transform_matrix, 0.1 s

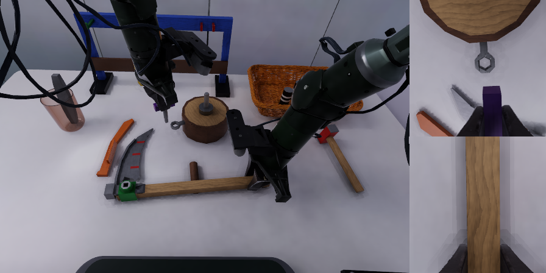R 222 -133 20, -7 27 -96, 99 11 -4, 20. L 341 59 132, 6 -10 -99, -88 -48 0, 12. Camera -19 -18 439, 65 -3 -76, 0 -100 3
right matrix: -0.092 0.993 -0.071 0.222 0.957 0.108 0.268 -0.133 0.274 -0.043 -0.961 0.020; gripper: 0.020
left matrix: 0.473 -0.879 0.058 0.341 -0.873 -0.476 -0.102 0.059 0.117 -0.002 -0.993 0.132; gripper: 0.012

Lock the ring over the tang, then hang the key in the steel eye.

right gripper: 0.000
left matrix: 0.485 -0.873 0.053 0.344 -0.868 -0.488 -0.093 0.059 0.107 -0.001 -0.994 0.127; gripper: 0.000
